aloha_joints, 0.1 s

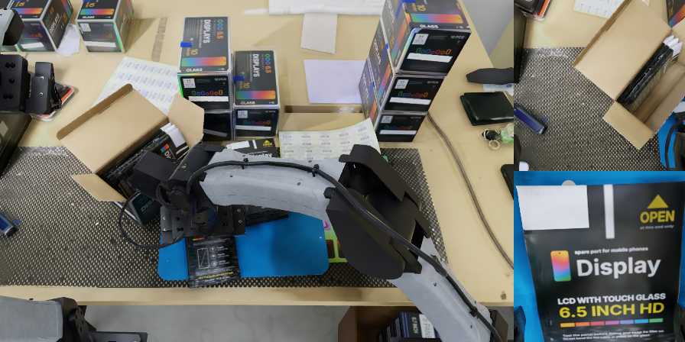R joints 66 136 111 -59 9 57, 223 121 25, 19 4 -98, 15 -99 -1, 97. L joints 13 76 98 -83 5 11, 273 358 313, 48 2 -88, 2 -100 -1, 98. Camera -129 24 731, 57 0 -82, 2 -100 1
[0.233, 1.332, 1.710, -1.456, 0.090, 0.185, 1.00, 1.150, 2.365, 1.945, -1.035, 0.158, 0.988, 0.99]

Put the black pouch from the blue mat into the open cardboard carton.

[0.233, 1.332, 1.710, -1.456, 0.090, 0.185, 1.00, 1.150, 2.334, 1.937, -1.040, 0.154, 0.988, 1.00]
